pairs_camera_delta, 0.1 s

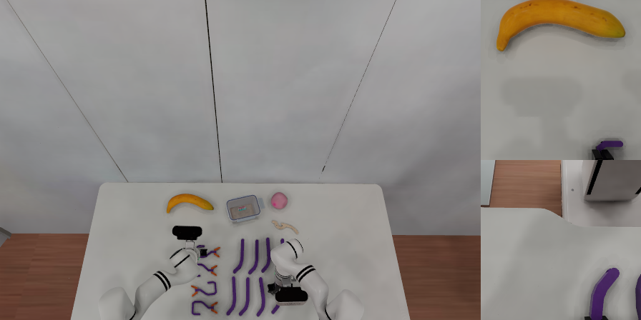R 138 480 1267, 0 67 75, -100 3 -3, 12. L -165 342 1346, 0 13 99, 100 4 -1, 5. Camera 1351, 1 -50 -87

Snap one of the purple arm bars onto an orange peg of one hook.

R: position x=+2 y=-7 z=-12 rotation rx=-0.3 ry=+0.1 rz=+0.1 grip=-12 | L: position x=+0 y=-5 z=-17 rotation rx=-0.5 ry=+0.2 rz=+0.5 grip=-5
